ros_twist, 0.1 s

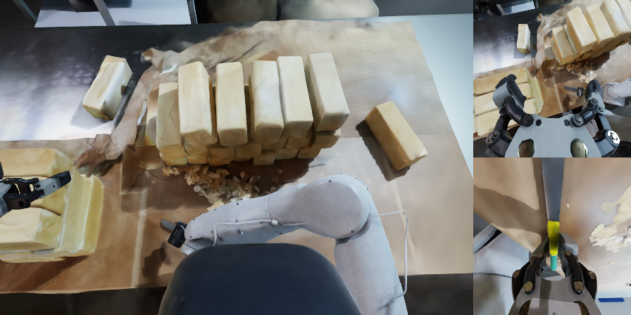R 239 67 29, -1 0 -100, 89 -46 0, 17. L 353 348 482, 77 -22 -60, -26 -97 2, 120. Camera 168 1 922, 39 -2 -92, -4 -100 0

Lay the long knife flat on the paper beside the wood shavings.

right_twist: {linear: {x: 0.003, y: -0.024, z: 0.087}, angular: {x: 0.00, y: 0.00, z: 0.00}}
right_gripper: {position: 0.005}
left_twist: {linear: {x: 0.000, y: 0.000, z: 0.000}, angular: {x: 0.00, y: 0.00, z: 0.00}}
left_gripper: {position: 0.120}
